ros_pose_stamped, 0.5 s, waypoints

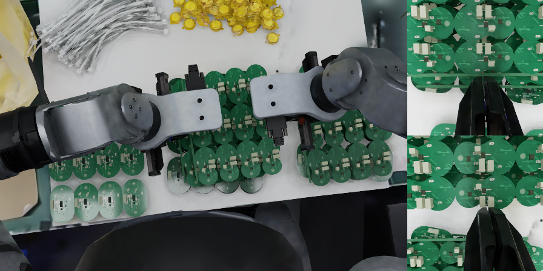R 223 -112 49, -4 41 -91, 100 6 -1, 0. L 211 15 47, 2 -40 -92, -100 -8 1, 0. Camera 100 -2 726, 15 -1 -99, -6 -100 0
right_pose: {position: {x: 0.2235, y: -0.1116, z: 0.0488}, orientation: {x: -0.671, y: -0.710, z: -0.140, w: 0.159}}
right_gripper: {position: 0.0000}
left_pose: {position: {x: 0.2105, y: 0.0151, z: 0.0472}, orientation: {x: 0.721, y: -0.661, z: 0.148, w: 0.143}}
left_gripper: {position: 0.0000}

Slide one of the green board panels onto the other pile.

right_pose: {position: {x: 0.2233, y: -0.0892, z: 0.0432}, orientation: {x: -0.659, y: -0.721, z: -0.141, w: 0.158}}
left_pose: {position: {x: 0.2086, y: 0.0323, z: 0.0407}, orientation: {x: 0.722, y: -0.659, z: 0.152, w: 0.145}}
